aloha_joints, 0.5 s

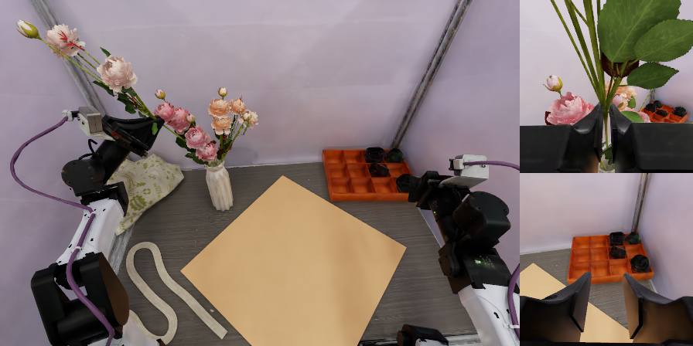R joints -12 46 47 0 -1 0, 321 -370 349, 98 -19 1, -19 -98 0, 40. L joints 15 98 80 68 52 -42, 457 277 479, 59 -65 48, -73 -68 -1, 8. Camera -73 48 831, 69 -2 -73, -6 -100 -3
[0.263, 1.718, 1.402, 1.183, 0.902, -0.727, 0.09, -0.217, 0.810, 0.820, -0.003, -0.017, 0.001, 0.45]

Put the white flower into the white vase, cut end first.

[0.184, 1.804, 1.272, 1.318, 0.849, -0.629, 0.00, -0.217, 0.810, 0.820, -0.003, -0.017, 0.001, 0.46]
